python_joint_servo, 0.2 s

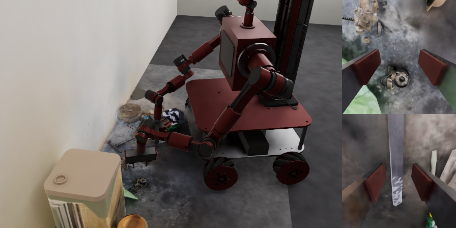R joints 142 -93 -149 -46 39 77 21, 468 -97 25, 11 4 -99, 35 -94 0, 41. L joints -116 -94 121 -65 -27 76 56, 567 191 94, 7 -37 -93, -99 -11 -3, 62. Camera 537 1561 1355, -8 -82 -56, -99 10 0
right.servo_j([2.485, -1.631, -2.595, -0.796, 0.682, 1.351, 0.371])
right.gripper.move(0.041)
left.servo_j([-2.033, -1.644, 2.113, -1.136, -0.475, 1.326, 0.985])
left.gripper.move(0.062)

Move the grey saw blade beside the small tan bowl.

right.servo_j([2.508, -1.652, -2.601, -0.743, 0.712, 1.363, 0.350])
right.gripper.move(0.040)
left.servo_j([-2.032, -1.648, 2.115, -1.141, -0.468, 1.329, 0.973])
